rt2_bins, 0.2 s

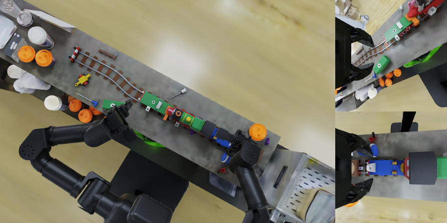R 513 -214 70, 0 0 -100, 100 7 0, 81. L 377 366 139, 26 25 -93, -87 49 -11, 60. Camera 389 102 1438, 6 4 -100, 52 -85 0

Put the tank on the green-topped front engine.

0 128 128 128 128 128 128 34 122 142 126 124 134 170 74
